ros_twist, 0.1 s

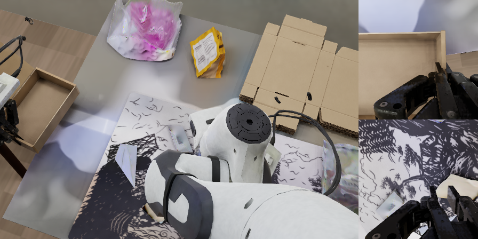R 356 -22 94, 1 19 -98, -99 16 2, 22. L 319 410 70, -4 -38 -92, -99 13 -1, 5. Camera 75 -74 960, 42 14 -90, 32 -95 0

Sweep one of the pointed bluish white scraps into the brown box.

right_twist: {linear: {x: 0.021, y: 0.267, z: -0.070}, angular: {x: 0.11, y: -0.02, z: 0.70}}
right_gripper: {position: 0.022}
left_twist: {linear: {x: -0.037, y: 0.196, z: -0.087}, angular: {x: 0.07, y: 0.05, z: 0.52}}
left_gripper: {position: 0.000}
